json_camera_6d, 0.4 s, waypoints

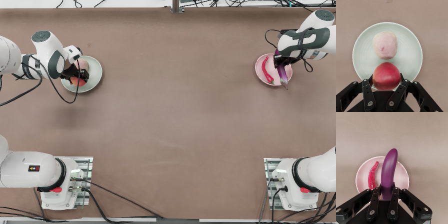R 591 -244 1115, 2 32 95, 100 -3 -1, 34. L -473 -165 1118, 2 32 95, 100 1 -2, 78. Camera 1042, -1 -32 -95
{"right": {"position": [0.591, -0.244, 1.115], "rotation": [-0.027, -0.947, 0.320, 1.000, -0.031, -0.006], "gripper": 0.034}, "left": {"position": [-0.473, -0.165, 1.118], "rotation": [0.021, -0.946, 0.324, 1.000, 0.014, -0.024], "gripper": 0.078}}

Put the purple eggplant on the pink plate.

{"right": {"position": [0.591, -0.244, 1.115], "rotation": [-0.028, -0.945, 0.326, 1.000, -0.031, -0.005], "gripper": 0.050}, "left": {"position": [-0.473, -0.165, 1.118], "rotation": [0.020, -0.945, 0.325, 1.000, 0.013, -0.022], "gripper": 0.089}}
